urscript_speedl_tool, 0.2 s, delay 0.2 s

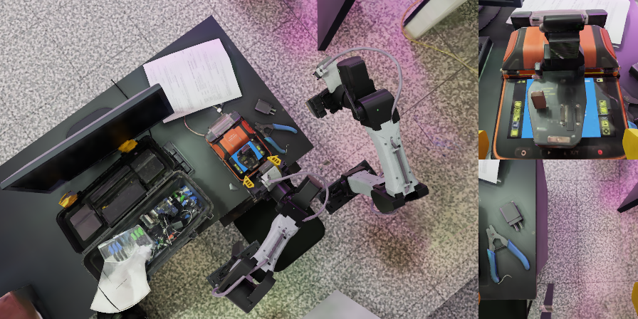R 242 1121 315, -28 88 38, 80 -1 61, 94. L 63 1289 111, -59 44 68, 76 1 65, 85. Camera 1429, 0 99 11, 100 0 0

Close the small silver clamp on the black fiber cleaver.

speedl(in_tool([0.000, 0.000, 0.000, 0.00, 0.00, 0.00]), a=5) # right
rq_move(0) # right
speedl(in_tool([0.033, -0.012, 0.024, -0.02, -0.29, 0.03]), a=5) # left
rq_move(136) # left
